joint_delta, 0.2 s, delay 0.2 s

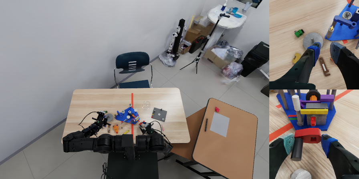R joints 1 28 -43 50 12 15 43, 253 -85 41, 69 68 -27, 70 -71 -1, 39. L joints 7 -94 38 120 -77 13 -3, 270 220 207, 72 -27 -64, -35 -94 -1, 17. Camera -172 -30 1359, 53 0 -85, -1 -100 -1

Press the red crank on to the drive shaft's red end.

R518481496484498502497461 L500500500500500500500499
